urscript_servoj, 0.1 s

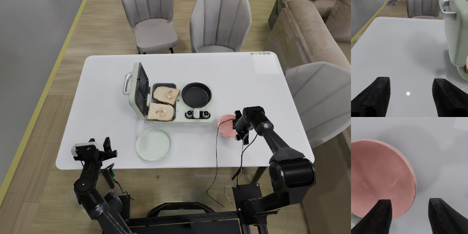R joints 9 92 -63 1 56 89, 318 -250 108, 13 2 -99, -98 -13 -13, 36. L joints 48 33 -17 -71 40 82, 226 334 218, 92 9 -37, 10 -100 -2, 43. Camera -84 15 957, 50 2 -87, 1 -100 -2
servoj([0.1545, 1.6033, -1.0918, 0.0167, 0.9759, 1.5530]) # right
rq_move(146) # right
servoj([0.8337, 0.5717, -0.2925, -1.2309, 0.7039, 1.4226]) # left
rq_move(122) # left

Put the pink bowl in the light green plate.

servoj([0.1544, 1.6106, -1.0856, 0.0188, 0.9753, 1.5501]) # right
rq_move(150) # right
rq_move(125) # left
